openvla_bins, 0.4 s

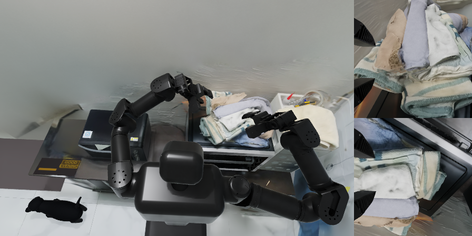R 358 25 987, -26 8 96, -42 -91 -4, 51. L 166 -106 1070, 61 20 77, -77 39 50, 51. Camera 1421, 2 -52 -85

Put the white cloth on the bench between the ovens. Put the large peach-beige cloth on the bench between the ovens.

123 128 166 128 128 129 134 147 137 159 127 126 129 151
